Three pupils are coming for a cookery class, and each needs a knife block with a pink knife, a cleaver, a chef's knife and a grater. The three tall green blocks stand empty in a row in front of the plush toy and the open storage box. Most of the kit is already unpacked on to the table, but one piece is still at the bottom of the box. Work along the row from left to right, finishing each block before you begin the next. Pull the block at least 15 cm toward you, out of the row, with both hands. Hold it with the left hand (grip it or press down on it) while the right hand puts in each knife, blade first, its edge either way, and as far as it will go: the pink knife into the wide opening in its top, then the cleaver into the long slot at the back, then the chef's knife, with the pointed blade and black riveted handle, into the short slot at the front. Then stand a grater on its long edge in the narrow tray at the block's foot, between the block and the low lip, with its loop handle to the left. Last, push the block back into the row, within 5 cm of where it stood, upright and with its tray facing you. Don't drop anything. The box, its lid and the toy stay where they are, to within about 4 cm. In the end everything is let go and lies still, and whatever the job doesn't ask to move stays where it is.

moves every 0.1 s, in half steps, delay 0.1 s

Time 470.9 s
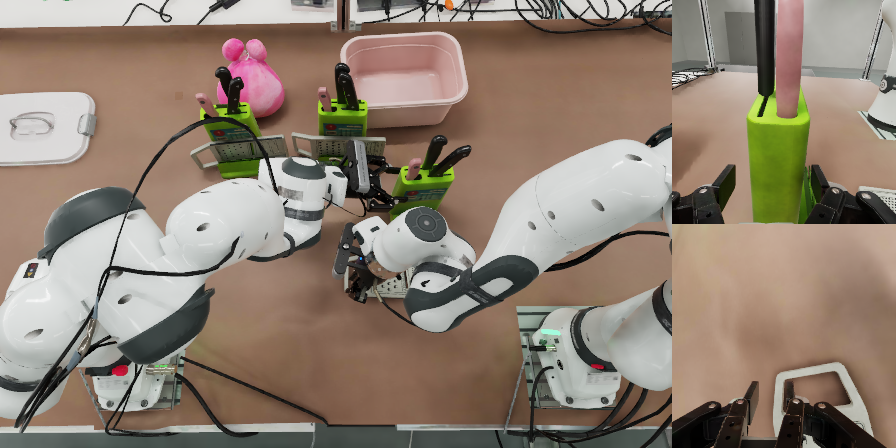C571 R507738291467594489520518596028e607596286 L538723348594534510511498401071e436615271

R548394526525494493500 L435480478507512505500e466460486
R543420521519494494500 L449484478507510505500e474470485
R543420523520494496500 L452490472507516509500
R543418525520492496500 L455494463508520513500
R544408531520490498500 L451494462510524513500
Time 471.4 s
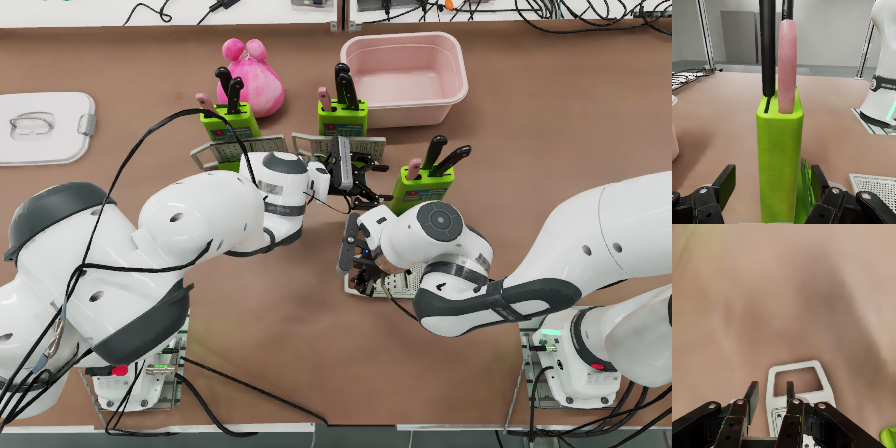C571 R510724297468595498518508598028e616589271 L530720346593537505505501400071e432610271

R539422523518492498500 L460494469507518511500
R541418525518492500500 L462494466507522511500
R546416527516492500500 L463498460510526515500
R548408532516490502500 L462500454510530517500
R541422523512492501500 L469500464508524513500
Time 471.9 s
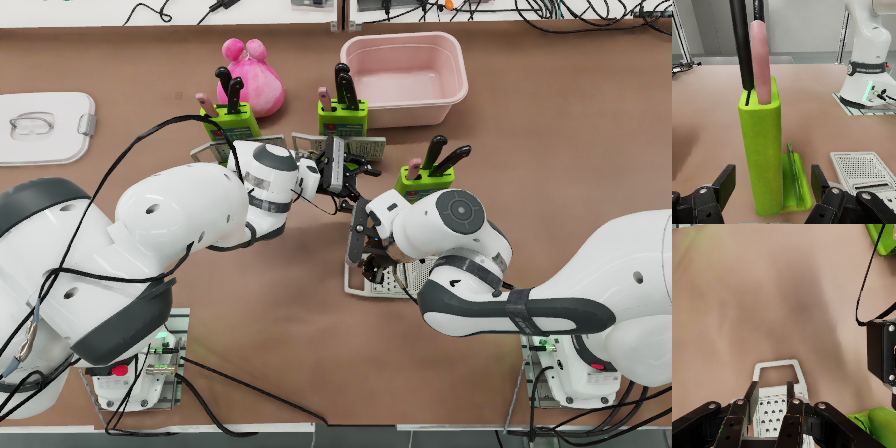C571 R514712303467594505514500599028e623587259 L524720342590543495493504400071e428607271

R543418519512492502540 L473500461508526513500
R544416517511490505540 L473504459508528513500
R549410520511490509540 L472506455510530515500
R542424511509492507540 L477504465508524513500e496494484
R546424510507492509530 L477506463508524513465e498494482
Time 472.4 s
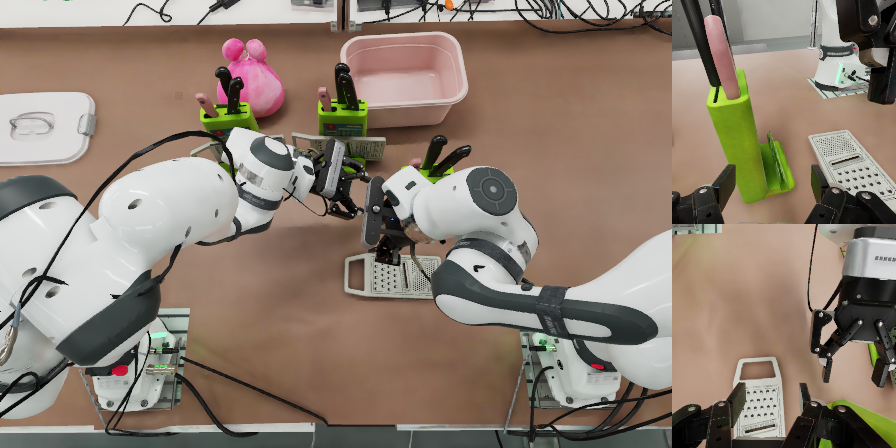C571 R519700311464593511511492599067e632586249 L521720336586549484478507403071e426605270

R550422510507490509517 L479508458508528515465
R554414515507488511500 L476512455508530517465
R547428506505490509500 L482508466506524513480
R549428506503490512500 L484508468506524513495
R553428505502488514500 L484508466508526513500
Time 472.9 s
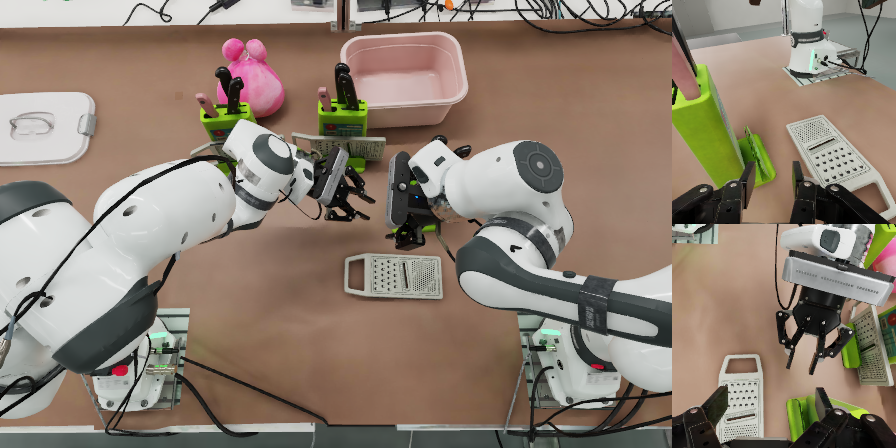C571 R527687319459590515508487599084e641588241 L517722329578556473462509408036e425604268

R560422511502486516500 L483508464510530515500
R549436502502488514500 L489504473507524511500
R551436502502488516500 L491504475509526511500
R552438500500486518500 L491508475509530511500
R561434506500486520500 L490510471512534513500
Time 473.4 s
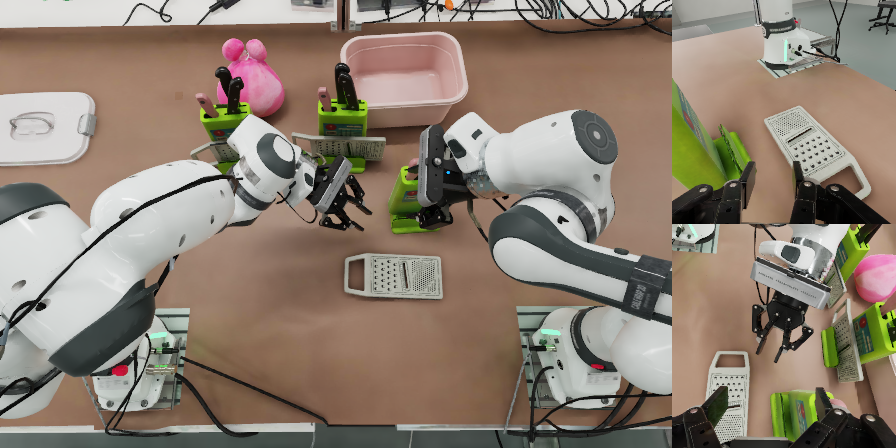C571 R535679326453587516506484599084e649589237 L515723323571561464450509414036e425604268

R550444498500488518500 L494510481511526511500
R552446500499486520500 L494514481511528511500
R554450499499484522500 L491518479514530512500
R563448506499484524500 L489520475514536512500
R548456496499486522500 L492520487513528510500
